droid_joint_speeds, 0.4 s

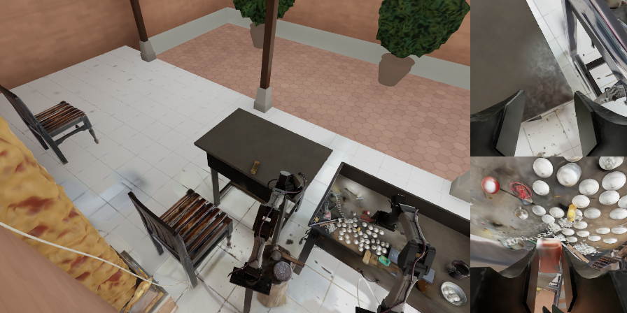R joints 0 120 107 -63 -5 99, 468 -262 118, 25 9 -97, -96 16 -23, 26. L joints -6 112 83 0 30 28, 537 184 152, 70 -57 -42, -69 -70 -19, 57. Camera -433 259 1379, 66 21 -72, 30 -95 0

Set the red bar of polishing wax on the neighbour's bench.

[0.15, 0.10, 0.15, 0.03, 0.00, -0.05, 1.00, -0.21, 0.01, 0.02, 0.00, 0.01, 0.09, 0.35]
